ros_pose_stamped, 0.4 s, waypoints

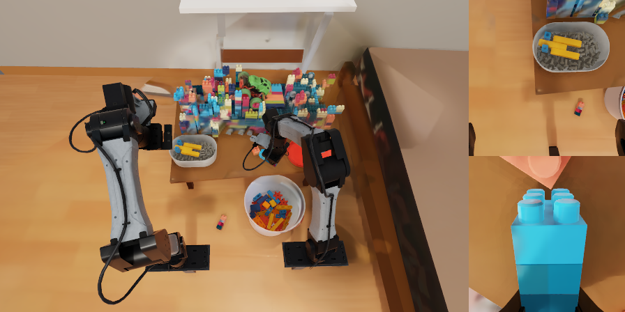R 363 -127 20, -1 -1 -100, 78 -62 -1, 23. L 277 270 317, 46 -2 -89, -1 -100 2, 98. Camera -131 46 927, 50 -2 -87, -3 -100 0
right_pose: {position: {x: 0.3628, y: -0.1269, z: 0.0195}, orientation: {x: -0.900, y: -0.435, z: 0.007, w: 0.000}}
right_gripper: {position: 0.0234}
left_pose: {position: {x: 0.2766, y: 0.2696, z: 0.3166}, orientation: {x: 0.972, y: -0.004, z: 0.236, w: 0.012}}
left_gripper: {position: 0.0982}

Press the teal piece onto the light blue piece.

right_pose: {position: {x: 0.3525, y: -0.1236, z: 0.0482}, orientation: {x: -0.882, y: -0.454, z: -0.042, w: 0.115}}
right_gripper: {position: 0.0000}
left_pose: {position: {x: 0.3092, y: 0.2229, z: 0.2814}, orientation: {x: 0.944, y: -0.181, z: 0.253, w: 0.113}}
left_gripper: {position: 0.0642}
